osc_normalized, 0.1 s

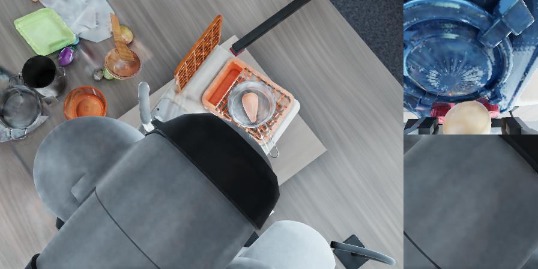R 151 3 135, -66 -19 -73, 21 -98 7, 58. Camera 130 -9 1122, 14 -11 -98, -60 -80 0

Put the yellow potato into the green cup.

[0.000, 0.000, 0.000, 0.000, 0.000, 0.000, -0.47]
